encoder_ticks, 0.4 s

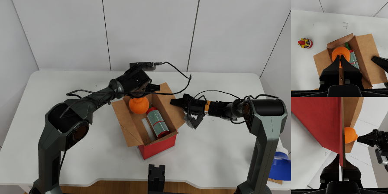R joints 2 117 -53 -76 -62 -78, 396 -95 138, 38 88 -28, -17 37 92, 3. L joints -40 114 -96 22 61 -56, 395 53 194, 43 4 -90, 10 -100 0, 3. Camera -235 9 980, 62 1 -79, 2 -100 0
2070,3378,1443,1187,1341,1165,3,1593,3343,960,2298,2742,1413,3

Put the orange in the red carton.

2070,3378,1443,1187,1341,1165,0,1599,3359,958,2299,2737,1397,0
